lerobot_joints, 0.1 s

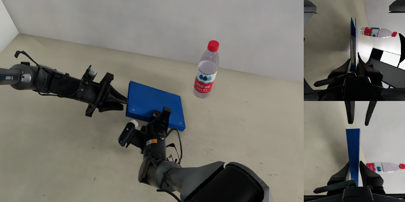R joints 53 129 -65 55 -47 -92, 407 42 68, 89 22 -39, 44 -30 84, 25. L joints 3 119 -64 -77 61 33, 402 143 114, 24 -83 -51, 30 -43 85, 23. Camera 18 -54 691, 58 16 -80, 26 -97 0
{"right_j1.pos": 52.5, "right_j2.pos": 129.0, "right_j3.pos": -65.1, "right_j4.pos": 54.6, "right_j5.pos": -46.8, "right_j6.pos": -92.4, "right_grip.pos": 26, "left_j1.pos": 2.5, "left_j2.pos": 118.9, "left_j3.pos": -64.4, "left_j4.pos": -76.9, "left_j5.pos": 60.7, "left_j6.pos": 32.8, "left_grip.pos": 23}

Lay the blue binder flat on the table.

{"right_j1.pos": 53.2, "right_j2.pos": 127.4, "right_j3.pos": -64.4, "right_j4.pos": 55.0, "right_j5.pos": -49.3, "right_j6.pos": -94.3, "right_grip.pos": 15, "left_j1.pos": 4.8, "left_j2.pos": 116.6, "left_j3.pos": -63.8, "left_j4.pos": -75.8, "left_j5.pos": 64.7, "left_j6.pos": 29.4, "left_grip.pos": 41}
